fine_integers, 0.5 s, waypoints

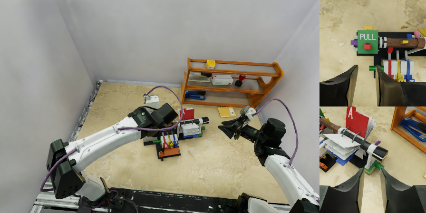R 322 -221 198, 64 75 -18, 76 -65 0, 27. L 279 112 202, 68 17 -72, 24 -97 0, 29. Camera -83 53 819, 62 4 -79, 8 -100 2
32221,-22099,19826,-18869,-8633,-15657,2682,27942,11151,20239,-28097,-3377,-11389,2930

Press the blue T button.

32182,-22030,19811,-18844,-8639,-15617,2794,26406,4484,17879,-28222,-2385,-12232,1053
